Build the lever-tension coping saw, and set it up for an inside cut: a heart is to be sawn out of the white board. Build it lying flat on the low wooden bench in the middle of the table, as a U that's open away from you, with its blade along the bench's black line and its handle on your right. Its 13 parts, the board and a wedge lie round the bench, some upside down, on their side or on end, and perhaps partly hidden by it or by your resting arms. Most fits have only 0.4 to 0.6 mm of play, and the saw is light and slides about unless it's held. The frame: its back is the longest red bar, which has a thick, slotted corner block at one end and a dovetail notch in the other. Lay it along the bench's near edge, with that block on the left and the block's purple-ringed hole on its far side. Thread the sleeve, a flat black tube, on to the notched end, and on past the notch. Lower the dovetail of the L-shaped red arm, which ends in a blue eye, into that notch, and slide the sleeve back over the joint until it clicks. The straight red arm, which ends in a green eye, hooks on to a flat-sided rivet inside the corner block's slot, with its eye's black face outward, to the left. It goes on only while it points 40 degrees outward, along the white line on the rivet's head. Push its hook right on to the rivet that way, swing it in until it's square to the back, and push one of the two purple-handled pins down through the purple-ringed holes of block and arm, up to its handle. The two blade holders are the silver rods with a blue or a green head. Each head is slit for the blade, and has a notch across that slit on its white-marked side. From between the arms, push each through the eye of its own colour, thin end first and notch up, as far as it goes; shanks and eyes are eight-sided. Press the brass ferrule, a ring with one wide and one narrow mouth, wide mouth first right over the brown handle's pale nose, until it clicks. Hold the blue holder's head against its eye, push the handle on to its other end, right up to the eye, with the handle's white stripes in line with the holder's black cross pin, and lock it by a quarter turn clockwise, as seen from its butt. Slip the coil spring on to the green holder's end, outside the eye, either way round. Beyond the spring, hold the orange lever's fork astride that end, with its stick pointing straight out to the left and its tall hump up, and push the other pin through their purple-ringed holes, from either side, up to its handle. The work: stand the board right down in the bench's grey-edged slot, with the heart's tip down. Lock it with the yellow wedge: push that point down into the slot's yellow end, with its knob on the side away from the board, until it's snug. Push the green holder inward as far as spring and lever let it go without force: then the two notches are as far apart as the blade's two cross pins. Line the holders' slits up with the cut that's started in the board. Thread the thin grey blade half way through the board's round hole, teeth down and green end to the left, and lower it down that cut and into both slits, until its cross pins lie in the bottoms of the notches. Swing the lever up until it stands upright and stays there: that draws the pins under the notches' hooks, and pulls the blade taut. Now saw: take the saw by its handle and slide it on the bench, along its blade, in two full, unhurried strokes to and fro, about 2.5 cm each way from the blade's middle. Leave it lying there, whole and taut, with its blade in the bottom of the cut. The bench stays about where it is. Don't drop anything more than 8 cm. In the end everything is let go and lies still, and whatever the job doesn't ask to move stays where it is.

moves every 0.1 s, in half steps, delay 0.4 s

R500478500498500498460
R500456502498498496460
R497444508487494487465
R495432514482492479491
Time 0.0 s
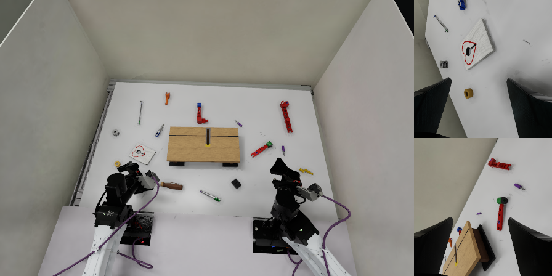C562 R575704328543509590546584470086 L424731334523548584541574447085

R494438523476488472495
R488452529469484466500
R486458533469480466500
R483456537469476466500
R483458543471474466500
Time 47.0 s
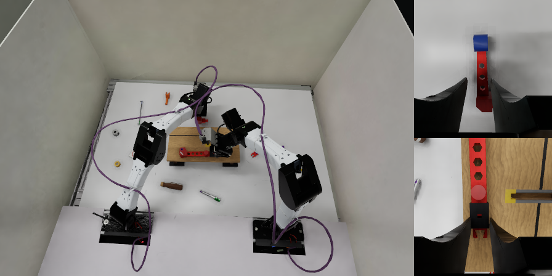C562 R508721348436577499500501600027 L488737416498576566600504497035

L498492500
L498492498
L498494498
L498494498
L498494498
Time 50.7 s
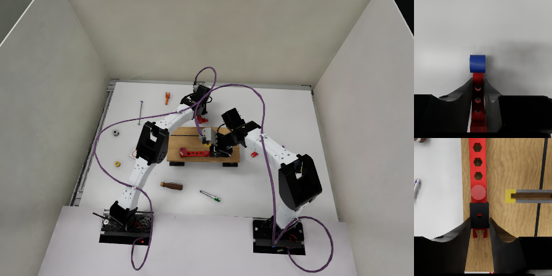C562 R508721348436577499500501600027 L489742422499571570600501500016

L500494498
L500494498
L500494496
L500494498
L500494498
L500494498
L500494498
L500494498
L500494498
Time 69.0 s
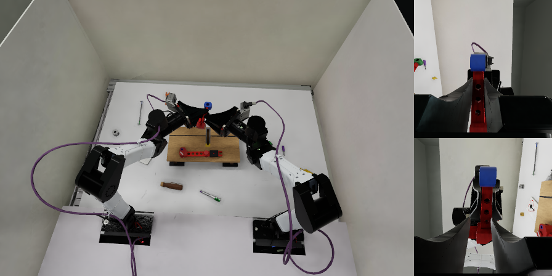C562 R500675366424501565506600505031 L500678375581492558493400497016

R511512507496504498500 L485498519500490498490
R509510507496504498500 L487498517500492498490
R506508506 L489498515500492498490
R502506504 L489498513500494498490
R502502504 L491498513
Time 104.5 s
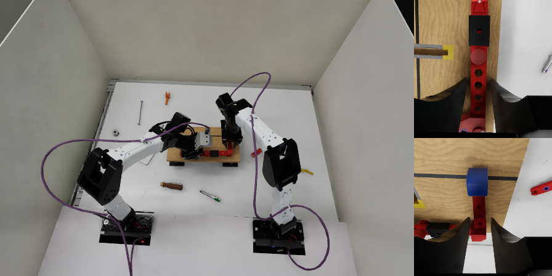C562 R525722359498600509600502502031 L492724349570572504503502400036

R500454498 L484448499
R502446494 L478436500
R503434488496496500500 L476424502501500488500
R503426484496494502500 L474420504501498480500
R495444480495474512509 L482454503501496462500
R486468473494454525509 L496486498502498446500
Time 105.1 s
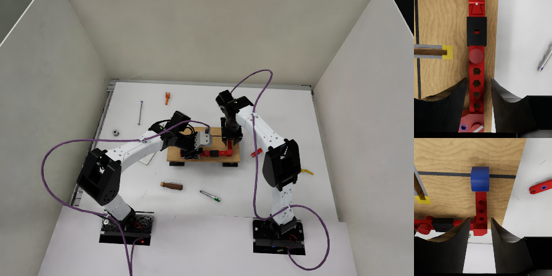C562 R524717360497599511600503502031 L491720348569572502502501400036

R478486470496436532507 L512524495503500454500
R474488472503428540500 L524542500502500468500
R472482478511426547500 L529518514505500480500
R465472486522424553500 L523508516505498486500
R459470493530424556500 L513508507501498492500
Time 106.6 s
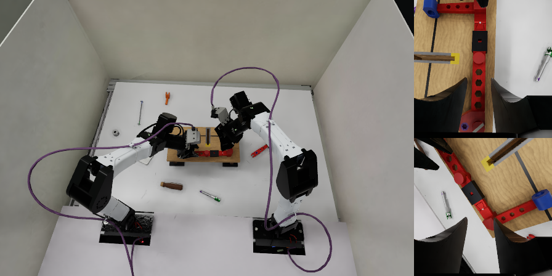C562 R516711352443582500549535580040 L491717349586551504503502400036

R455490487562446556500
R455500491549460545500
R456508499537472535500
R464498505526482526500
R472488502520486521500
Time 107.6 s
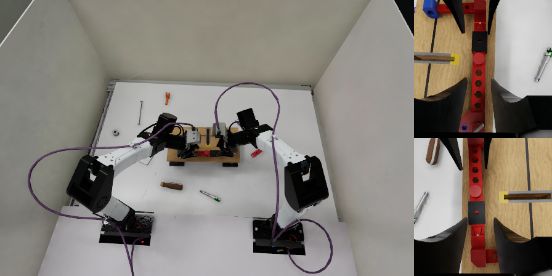C562 R509717350417556499502504600040 L491717349586551504503502400036

R489488489503492508500
R491488493502494506500
R496492494
R498494498
R500496500
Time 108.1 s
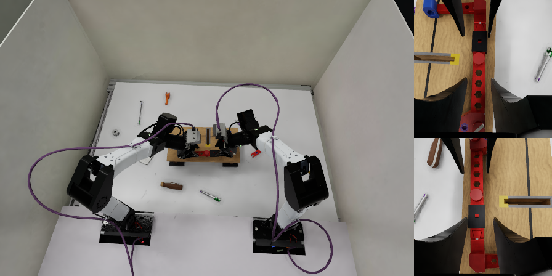C562 R508717349415552497498503600040 L491717349586551504503502400036

hold
hold
hold
hold
hold
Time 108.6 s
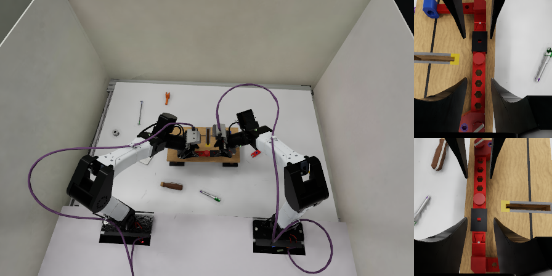C562 R507716349414550496496502600040 L491717349586551504503502400036

R496510498 L506508502
R488516497500502500500 L512514503
R488516499 L512514505500500498500
R490518501 L514514505
R493516509500506500500 L514510505
R493520509498506498500 L516512505
R494522506496506498500 L514512503502502498500
R495522508498506496500 L514514503
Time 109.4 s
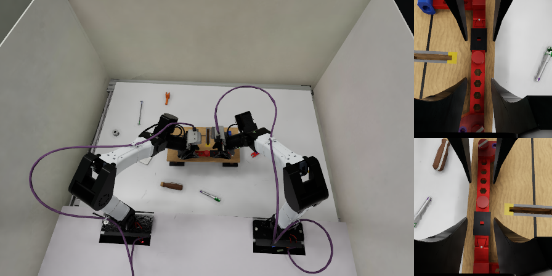C562 R505717347413550495495501600040 L492719349586552503503500400036

R495528508496506496500 L514512501
R496528506496506496500 L512504503
R501526508496506494500 L510500503506500496500
R503528508494506494500 L506498504
R505526508494506494500 L506500504
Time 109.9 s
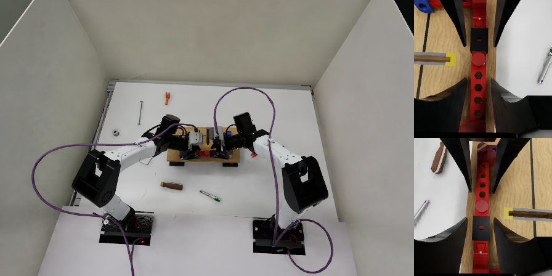C562 R504718348413548496495499600040 L493722349586552502503499400036

R505526508494506494500 L506500502
R505526508494506494500 L504500500
R504524506494506494476 L504502500502498500474
R504520506496506494476 L502500500500498500474
R504512504498504496482 L502498502502498500481
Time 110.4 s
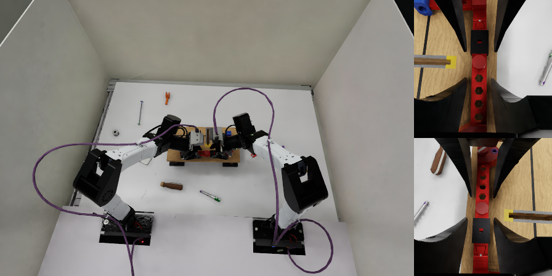C562 R503718348412548496495499600040 L494722349586551502502500400036

R504508502500502496489 L502498504502500500489
R504508502500502496489 L502498504502500500489
R504508502500500496489 L500498502502500500489
R504508500 L500500504
R504508500 L502502502
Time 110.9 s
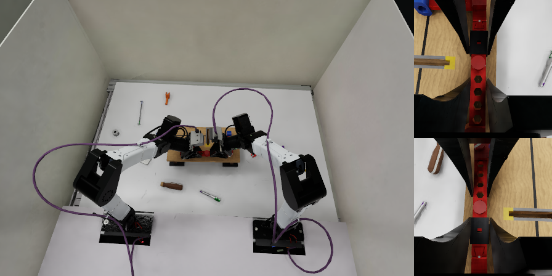C562 R503720348413549497497501600027 L494723349587550502503500400022

R504508500
R502506500
R502506500
R502506500
R502506500
R502506500
R502506500
R502506500
R502506500
R502506500
R502506500
R502506500
R502506500
R510508499
R518510501498502496490
R524508500
R530506500
R534506498498500496490
R538502501
R542502499
R546500499498502496490 L496502498
R548500499 L492502497
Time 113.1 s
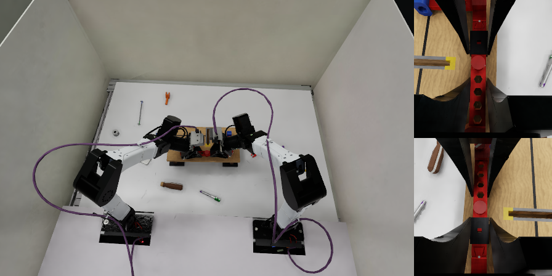C562 R503720348413549497496500600027 L495723349587550503503501400022

R550498498498504496490 L490502495
R548498499498504496490 L488502495
R548500501496506494490 L480506495494498504490
R548502503495510492490 L474510498492498507490
R550504504495512490490 L468514498490496507490
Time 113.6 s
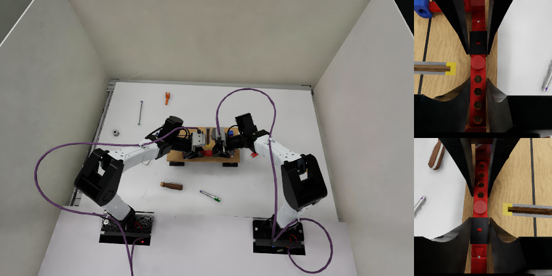C562 R506720348412548496494498600027 L497722349587549503502503400022

R553506506493512488490 L464518499489494509490
R552506504493512488490 L464518499489494509490
R552506504493512488490 L464516497489494509490
R550506504493512490490 L464516497489494509490
R550506504493512490490 L464516497489494509490
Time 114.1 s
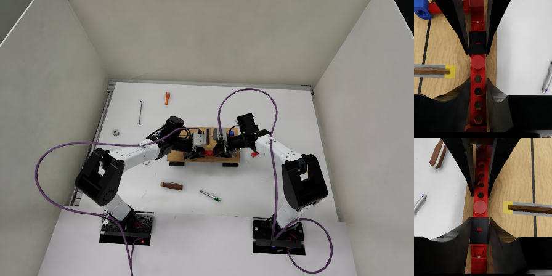C562 R507720348412547495493498600027 L498722349587548503502503400022

R548506505493512490490 L464516497489494509490
R546506505495512490490 L464516499489494509490
R544506505495512488490 L464516497489494509490
R542506505495512488490 L464516499489494509490
R540506505495512488490 L464516499489494509490
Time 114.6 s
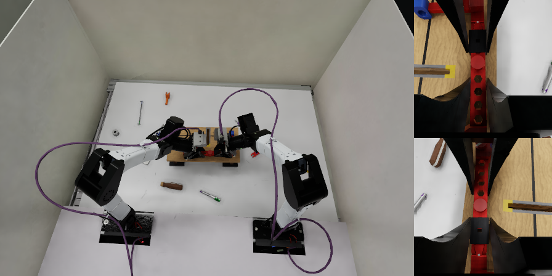C562 R507720348412547495493498600027 L498722349587548503502503400022

R540504505495512488490 L464516497489494509490
R540506505495512488490 L464516499489494509490
R540506505495512488490 L464516497489494509490
R540506505495512488490 L464516497489494509490
R540506505495512488490 L464516497489494509490
R540506505493512488490 L464516497489494509490
R542506505495514488490 L464516497489494509490
R540506505495512488490 L464516499489494509490
R500500500500500500490 L500500500500500500490
hold
hold
R504502500
R506502502
R506502500 L500500500
R504502500
hold
hold
hold
hold
hold
hold
R500500500
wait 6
R508500501 L496502500
R514498501498502498490 L492504501500502500490
R516498501 L490504501
R522498500498504498490 L486506497
R526496500 L482506497
R526498500 L482506497
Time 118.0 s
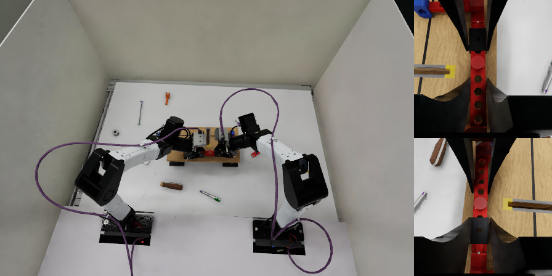C562 R508720348412547495493498600027 L498722349588548503502503400022

R532496500500506496490 L482506495
R538496499500508496490 L482506495
R536496499498508496490 L482506495
R536496497498506496490 L480506495
R536496497498506496490 L480506495
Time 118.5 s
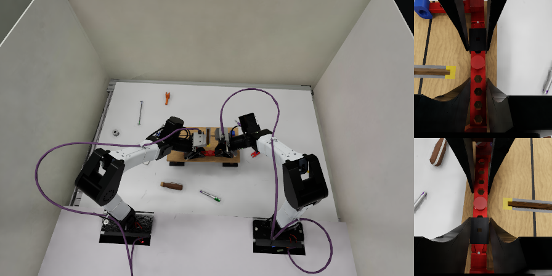C562 R508720349412547495493498600027 L498722349588548503502504400022

R536496497498506496490 L480506495
R536496497498508496490 L480506495496504504490
R534496498498508496490 L480506495496504504490
R534498498498508496490 L480508495496504504490
R534498498498508496490 L480506495496504504490
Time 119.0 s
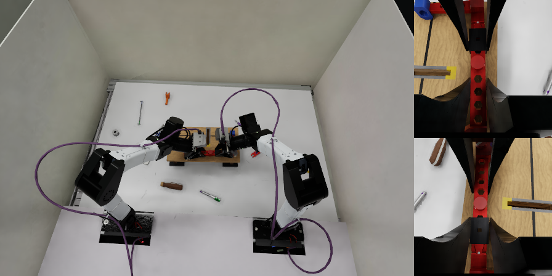C562 R508720349412547495493497600027 L498722349588547504502504400022

R534498498498508496490 L480508495496504504490
R534498498498508496490 L480508495496504504490
R534496498498508496490 L480508495496504504490
R534496498498508496490 L480506495496504504490
R534498498498508496490 L480508495496504504490
R534496498498508496490 L480508495496504504490
R534498498498508496490 L480506495496504504490
R534498498498508496490 L480508495496504504490
R536498497498508496490 L480506495498504502490
R538498497500508496490 L478504498500504500490
R538498497500508494490 L478506498
R536500495502510494490 L478504498
R536500497502510494490 L478504498
R536500499502512496490 L478504498
R536500501498510496490 L476506500
R534500504494510496490 L476506500
R534498504492510497490 L476506500
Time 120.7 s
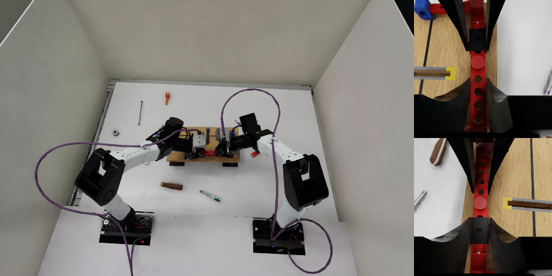C562 R509720348411546496493496600027 L499722349589546503501505400022

R534498506494508498490 L476506500
R534498504496506498490 L476506500
R534496502498506498490 L476506500
R534498502498504496490 L476508498
R532498500498504494490 L474508498
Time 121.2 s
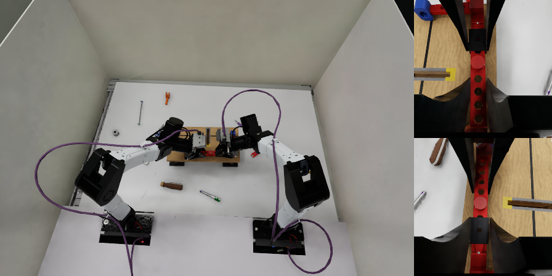C562 R509720348411546496494496600027 L499722349589545503500506400022

R532498498495504492490 L474508498496500504490
R532498498491504491490 L474508498496500504490
R532500498491506491490 L474508498496500504490
R532502498493508490490 L474508498494500506490
R530504498493508492490 L472510498494500506490
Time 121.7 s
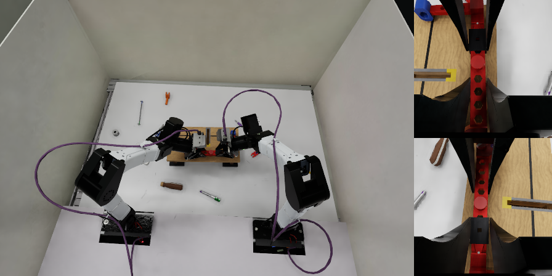C562 R509720348411545496493495600027 L499722349589545503500506400022

R530504500496508494490 L472510498494500506490
R530504500496508494490 L472510498494500506490
R530504500496508494490 L472510498494500506490
R530504500496508494490 L472510498494500506490
R530504500496508494490 L472510498494500506490
R530504500496508494490 L472510498494500506490
R530504500496508494490 L472510498494500506490
R530504500496508494490 L472510498494500506490
R530504500496508494490 L472510498494500506490
R530504500496508494490 L472510498494500506490
R530504500496508494490 L472510498494500506490
R530504500496508494490 L472510498494500506490
R530504500496508494490 L472510498494500506490
R530504500496508494490 L472510498494500506490
R532502500498508496490 L474510498498500504490
R532500500502506496490 L474512498500502500490
R532502498504508496490 L474512498
R532502498506508494490 L474510498
R532500500504510494490 L474508500
R532500502502512494490 L474506500
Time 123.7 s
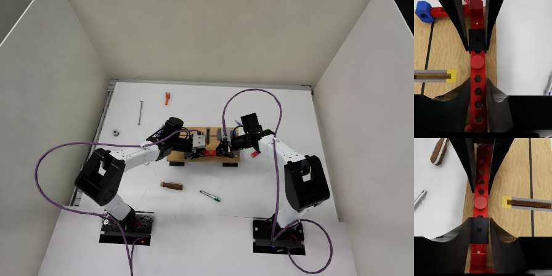C562 R510719348411546496493495600027 L499722349590544503500507400022

R530500504498512496490 L474506500
R530498506494512498490 L474506500
R531496508494510498490 L474506500
R531494508494508500490 L474506500
R530494506498506500490 L474506500
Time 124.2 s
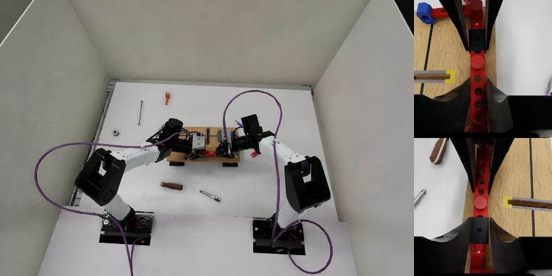C562 R510720348411545496493494600027 L499722349590543503499508400022

R530492504500504500490 L472506502
R530492504500502498490 L472506500
R530492502 L472508500494500504490
R530494500496502494490 L472508500494500504490
R528494498491502493490 L472508500494500504490
R528496498491504491490 L472510500494500504490
R528500498493508490490 L470510500494500506490
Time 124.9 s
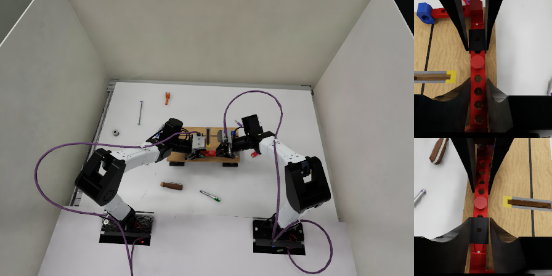C562 R510720348411545497493493599027 L499722349590543503499509400022

R528500500496508494490 L470510500494500506490
R528500502498510496490 L470510500494500506490
R528500502498510496490 L470510500494500506490
R528500502498510496490 L470510500494500506490
R528500502498510496490 L470510500494500506490
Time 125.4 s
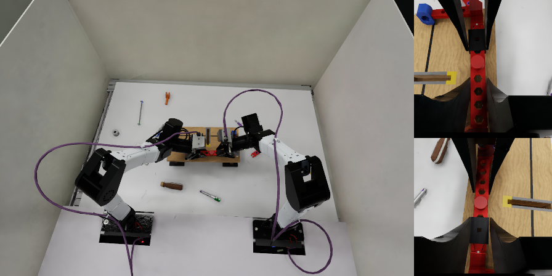C562 R510719348411546495491494599027 L500722349591542503499509400022

R528500502498510496490 L470510500494500506490
R528500502498510496490 L472510500494500504490
R528498504498508496490 L472510500494500504490
R528498504498508496490 L472508502494500504490
R528498504498508496490 L472508500494500504490
R528498504498510496490 L472510502494500504490
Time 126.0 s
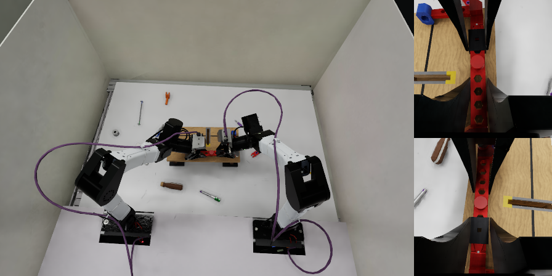C562 R510719348411545495492494599027 L499722349591542503499509400022

R528498504498510496490 L472508502494500504490
R528498504498510496490 L472508502494500504490
R528498504498508496490 L472510500494500504490
R528498504500508496490 L472508502496500504490
R528498502500508496490 L472508502498500502490
R530500502502506496490 L472506500500502500490
R530502500504508494490 L472506500
R528502498505508492490 L472506500
R528502500504510494490 L472506500
R528502504504512494490 L472504500
R529502506498512496490 L472504500
R529500508492512499490 L472506502
R529498508492510499490 L472504502
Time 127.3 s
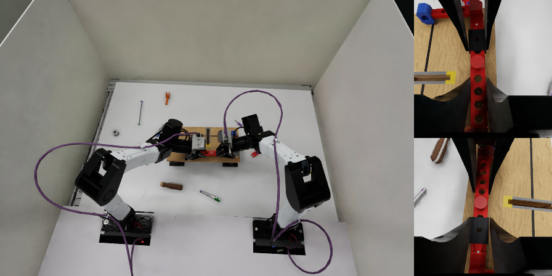C562 R510720348411545496492493599028 L500722349591541503499510400022

R529496508492508501490 L472504502
R529494506498504500490 L472504502
R529492506502502500490 L472504502
R528492504 L472504502
R528492502502500496490 L472506502
R528494500496500494490 L472506500
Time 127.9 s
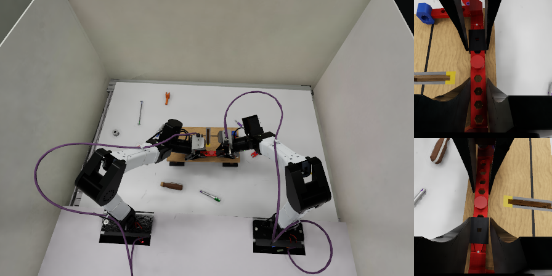C562 R510720348411545496492492599028 L500722349591541503498510401022

R526494498491502491490 L472506500
R526498498491504491490 L470508500494500504490
R526502496491508491490 L470508500494500504490
R526502500496508494490 L470508500494500504490
R526502502498510496490 L470508500494500504490
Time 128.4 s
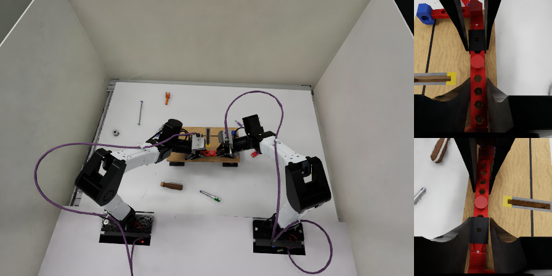C562 R510719348411545496491491599028 L500722349591541503498511401022

R526500502498510496490 L470508500494500504490
R526502502498510496490 L470508500494500504490
R526500502498510496490 L470508500494500504490
R526500502498510496490 L470508500494500504490
R526500502498510496490 L470508500
R526500502498510496490 L470506500
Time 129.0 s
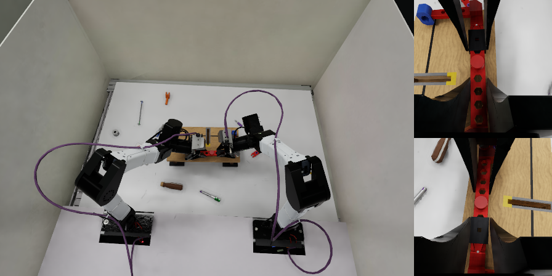C562 R510719348411545495490492599028 L500722349591541503498511401022

R526500502498510494490 L472506500
R526498502498510494490 L472506500
R526498504498508494490 L472506502
R526498504498508494490 L472506502
R526498504498510494490 L472506502
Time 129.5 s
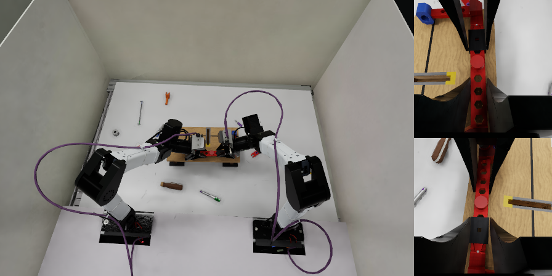C562 R510720348411545495491492599028 L500722349591541503498511401022

R526498504498510494490 L472506500
R526498504498510494490 L472506502
R520498503500508494490 L486504501498500502490
R512500501500508494490 L500502500500500500490
R504500502502508494490
R496500500504508494490
R488498499506508496490
R482500497506506496490
R484500499506504496490
R486500499
R490500499
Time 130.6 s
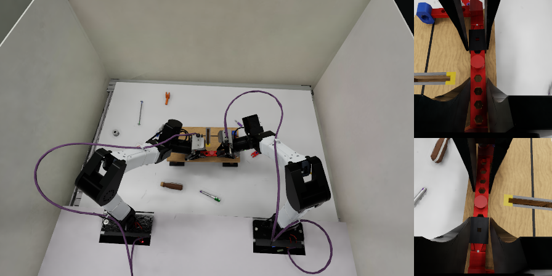C562 R511720348411545496492493599028 L500722349591541503499511401022

R494500498
R496500498
R500500498
R502500498
R506500500
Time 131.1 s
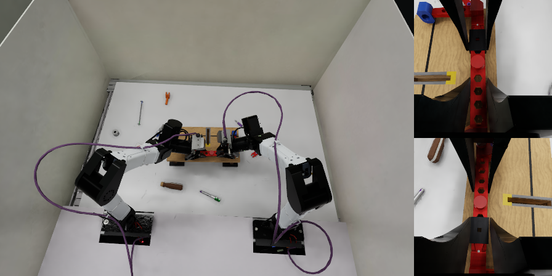C562 R510720348412547499495493600028 L500722349591541503499511401022

R508500499
R510500497
R512498495
R514498497
R516498499
R518498499
R522498498
R524498498
R524500496504502496490
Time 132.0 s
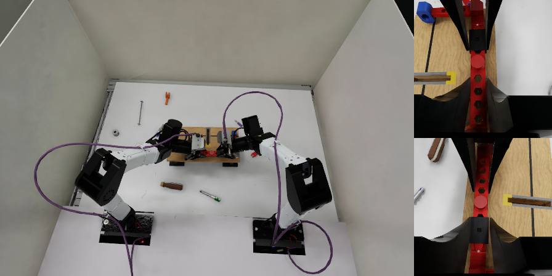C562 R510720348412547498494492599028 L500722349591541503499511401022

R524500496506504494490
R522500498506506496490
R524500498506508498490
R524500500502506498490
R522500500496506500490
R522498500494504500490
R522498500494502502490
R522498500498500502490
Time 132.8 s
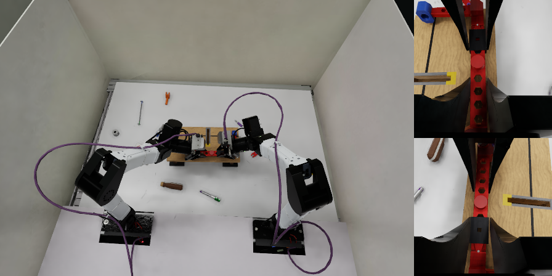C562 R510720348411546499494489599028 L500722349591541503498512401022

R522496500502498502490
R520496499504496498490
R520496499504496496490
R520498499500496494490
R520498499493498492490
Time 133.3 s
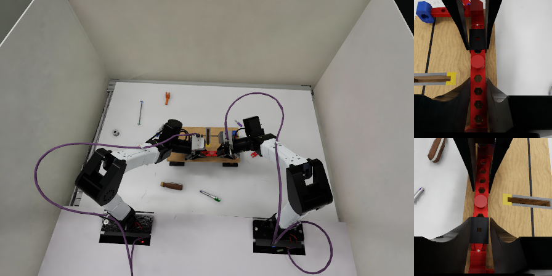C562 R511720348411545499494490599028 L500722349591541503498511401022

R518498499495500492490
R518500499495504490490
R520498499500504494490
R520498501502506498490
R520498501502506498490
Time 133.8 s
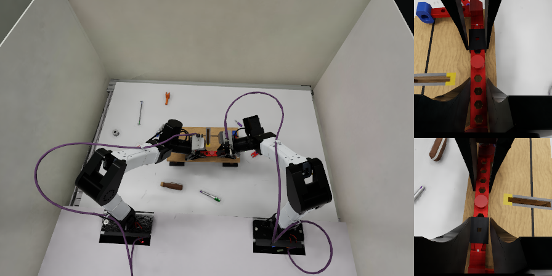C562 R511720348411546497492491599028 L500722349591540503498511401022

R520498499502506498490
R520498499502506498490
R520498499502506498490
R518498499502506498490
R518498499
R518498499
R518498499
